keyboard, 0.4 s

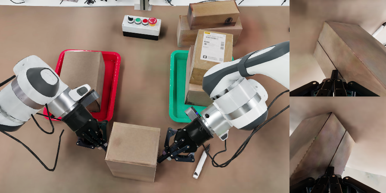R 51 755 204, -77 45 -45, 63 43 -65, 1. L -118 752 232, 62 59 -52, 77 -56 29, 0. Camera 860, 0 87 49, 100 0 0

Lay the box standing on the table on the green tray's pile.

R> a15 w2 x1 L> d15 s3
